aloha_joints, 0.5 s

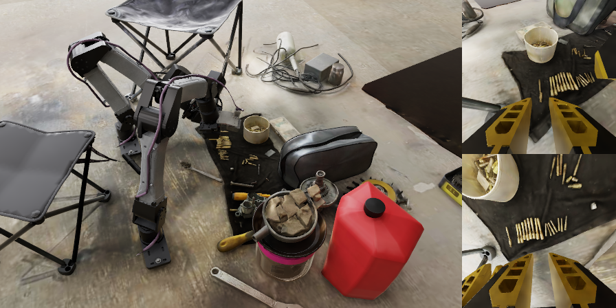R joints 47 111 86 -52 5 74, 296 62 83, 22 10 -97, -45 -87 -20, 22. L joints 2 69 19 10 23 18, 302 175 71, 72 -37 -58, -45 -89 1, 25. Camera 2 -897 967, 24 67 -70, 94 -34 0
[0.031, 1.201, 0.324, 0.183, 0.405, 0.306, 0.27, 0.812, 1.936, 1.496, -0.902, 0.088, 1.295, 0.23]

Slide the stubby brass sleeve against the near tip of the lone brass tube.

done
